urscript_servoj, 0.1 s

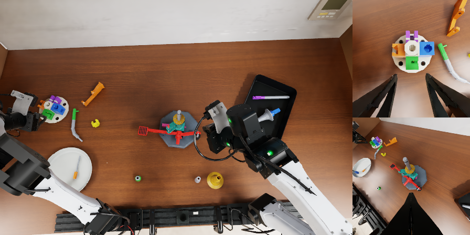R joints 28 62 53 -40 -12 3, 254 -74 220, 48 50 -72, 55 -81 -19, 0. L joints 48 129 103 -50 27 62, 385 556 71, 48 -15 -87, -31 -95 0, 55. Camera 30 31 903, 37 -2 -93, -5 -100 0
servoj([0.4840, 1.0788, 0.9326, -0.6913, -0.2114, 0.0486]) # right
rq_move(255) # right
servoj([0.8354, 2.2502, 1.7982, -0.8696, 0.4653, 1.0818]) # left
rq_move(105) # left

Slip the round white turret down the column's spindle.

servoj([0.8188, 2.2772, 1.7841, -0.8174, 0.4642, 1.0643]) # left
rq_move(103) # left
